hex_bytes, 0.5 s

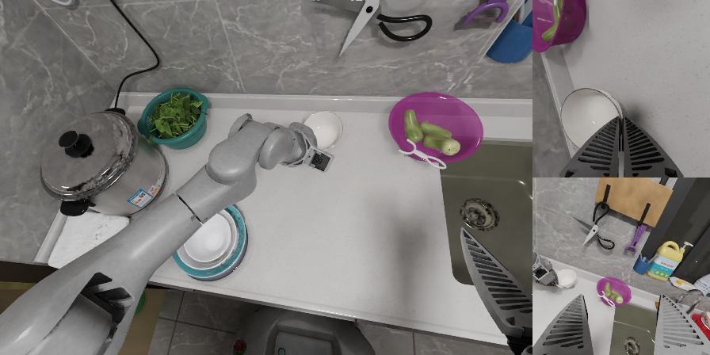R 256 325 58, 22 37 90, 93 -35 -8, 118. L 37 634 380, 30 84 45, -48 54 -69, 3. Camera 694, -13 90 42, 99 15 0

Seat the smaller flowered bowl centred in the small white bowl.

80080080080080080003B7FE6BB601800800800FFF
